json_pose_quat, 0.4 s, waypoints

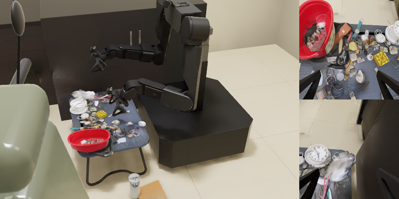R 596 -269 225, 81 -8 -58, 0 -99 14, 99. L 538 120 157, 64 -11 -76, -3 -99 12, 99. Base. Camera 760 1597 1227, -23 -79 -56, -96 28 0
{"right": {"position": [0.596, -0.269, 0.225], "rotation": [0.062, 0.888, 0.030, 0.455], "gripper": 0.099}, "left": {"position": [0.538, 0.120, 0.157], "rotation": [0.060, 0.938, 0.006, 0.341], "gripper": 0.099}, "base": [0.000, 0.000, 0.000]}

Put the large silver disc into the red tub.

{"left": {"position": [0.416, 0.103, 0.069], "rotation": [0.022, 0.984, 0.006, 0.174]}}
